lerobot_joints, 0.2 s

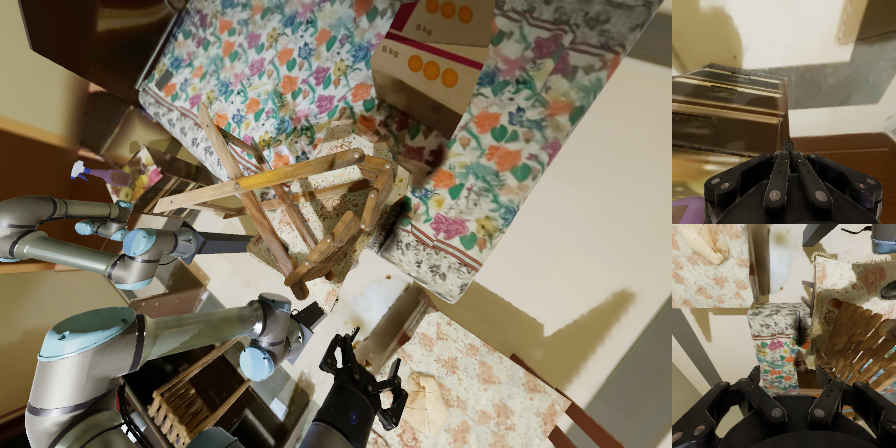R joints 23 -114 104 -92 -64 -62, 372 -584 1004, 47 2 -88, 2 100 3, 87. L joints 191 -35 107 -195 -100 15, -217 1009 464, 6 55 -84, -99 11 0, 0. Camera 555 -513 1458, -6 28 -96, 54 -80 -27
{"right_j1.pos": 23.0, "right_j2.pos": -113.8, "right_j3.pos": 104.3, "right_j4.pos": -92.2, "right_j5.pos": -64.0, "right_j6.pos": -61.7, "right_grip.pos": 100, "left_j1.pos": 191.0, "left_j2.pos": -34.5, "left_j3.pos": 107.3, "left_j4.pos": -195.1, "left_j5.pos": -100.2, "left_j6.pos": 15.2, "left_grip.pos": 0}

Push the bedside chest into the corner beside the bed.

{"right_j1.pos": 23.0, "right_j2.pos": -113.8, "right_j3.pos": 104.3, "right_j4.pos": -92.2, "right_j5.pos": -64.0, "right_j6.pos": -61.7, "right_grip.pos": 100, "left_j1.pos": 191.1, "left_j2.pos": -34.6, "left_j3.pos": 107.8, "left_j4.pos": -195.7, "left_j5.pos": -100.2, "left_j6.pos": 15.3, "left_grip.pos": 0}
